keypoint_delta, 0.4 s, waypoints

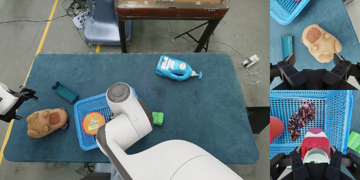R -53 712 149, 0 100 -2, 95 0 31, 55. L -473 599 169, 0 100 0, -49 0 -87, 85. Camera 859, -2 92 39, 100 2 0

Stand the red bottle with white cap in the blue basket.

R505503498537500516462500492 L500500500498500496502500504
